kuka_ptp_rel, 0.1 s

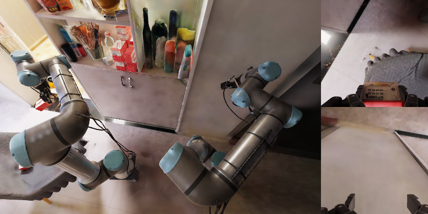R joints 45 -126 110 -95 -69 -40, 377 -362 432, 50 1 -87, 1 100 2, 87. L joints 125 -82 82 -90 -80 -78, 346 770 331, -10 14 -99, -92 -40 4, 61. Camera -191 44 1056, 56 1 -83, 2 -100 1

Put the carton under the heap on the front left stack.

R: GRIP(87.2)
L: PTP_REL {A1 -1.51, A2 -1.15, A3 -0.54, A4 0.15, A5 -0.91, A6 4.90}
L: GRIP(21.4)
